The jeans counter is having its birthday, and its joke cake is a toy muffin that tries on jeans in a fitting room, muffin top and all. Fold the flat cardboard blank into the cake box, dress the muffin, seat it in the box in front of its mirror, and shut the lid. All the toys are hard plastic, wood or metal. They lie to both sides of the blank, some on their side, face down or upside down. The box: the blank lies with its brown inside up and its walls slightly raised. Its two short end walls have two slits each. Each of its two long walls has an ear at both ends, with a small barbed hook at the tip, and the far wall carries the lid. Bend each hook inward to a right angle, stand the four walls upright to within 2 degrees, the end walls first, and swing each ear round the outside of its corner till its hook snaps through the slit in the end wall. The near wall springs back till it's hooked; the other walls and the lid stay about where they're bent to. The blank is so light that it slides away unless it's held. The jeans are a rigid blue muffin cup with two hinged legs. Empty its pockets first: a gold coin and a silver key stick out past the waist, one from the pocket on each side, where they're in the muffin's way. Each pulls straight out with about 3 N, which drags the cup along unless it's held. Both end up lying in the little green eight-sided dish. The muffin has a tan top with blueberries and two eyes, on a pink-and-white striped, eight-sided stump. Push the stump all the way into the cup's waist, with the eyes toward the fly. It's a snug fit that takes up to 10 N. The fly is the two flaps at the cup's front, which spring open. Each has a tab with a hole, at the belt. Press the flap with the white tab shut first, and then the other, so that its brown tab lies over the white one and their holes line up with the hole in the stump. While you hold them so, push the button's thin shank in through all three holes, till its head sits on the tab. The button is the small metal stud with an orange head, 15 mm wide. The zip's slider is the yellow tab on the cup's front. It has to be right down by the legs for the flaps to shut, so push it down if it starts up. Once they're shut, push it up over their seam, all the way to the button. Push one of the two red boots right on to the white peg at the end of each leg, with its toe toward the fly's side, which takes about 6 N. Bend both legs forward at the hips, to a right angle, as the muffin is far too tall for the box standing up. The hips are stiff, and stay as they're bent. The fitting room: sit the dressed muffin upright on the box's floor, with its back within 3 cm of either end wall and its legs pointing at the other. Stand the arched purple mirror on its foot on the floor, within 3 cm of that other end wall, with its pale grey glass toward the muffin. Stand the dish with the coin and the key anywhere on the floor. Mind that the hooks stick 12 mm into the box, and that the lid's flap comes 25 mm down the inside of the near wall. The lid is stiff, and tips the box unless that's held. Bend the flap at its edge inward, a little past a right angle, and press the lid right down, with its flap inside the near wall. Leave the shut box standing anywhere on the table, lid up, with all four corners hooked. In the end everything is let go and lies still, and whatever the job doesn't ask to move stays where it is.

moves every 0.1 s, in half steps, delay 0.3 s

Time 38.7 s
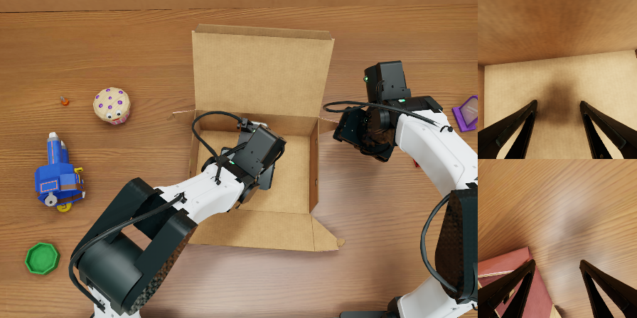C570 R562710332492597525590517461063 L508723325509587548598500481059

R517488555503454510500 L490524487490502503500
R511492566502448511500 L491524486490502503500
R495498554500456510500 L491524486490502503500
R478498546503464510500 L490524487490502503500
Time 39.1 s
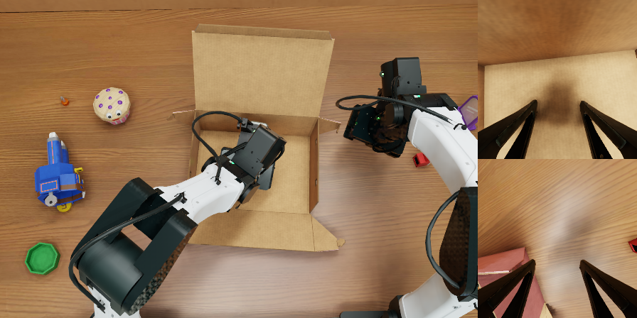C570 R567708335489596525594519470063 L508723325509587548598500481059

R464498528501476508500 L490524487490502503500
R459502515501486506500 L490524487490502503500
R461506499496492505500 L490524487490502503500
R472508487496496505500 L490524487490502503500
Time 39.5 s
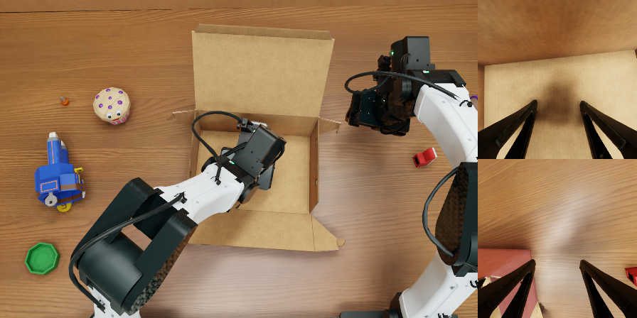C570 R566706342481595523597522489063 L508723325509587548598500481059

R486508479498502503500 L491524486490502503500
R488506469500502500500 L491524486490502503500
R486500465508504493500 L490524487490502503500
R487496468516506485500 L490524487490502503500
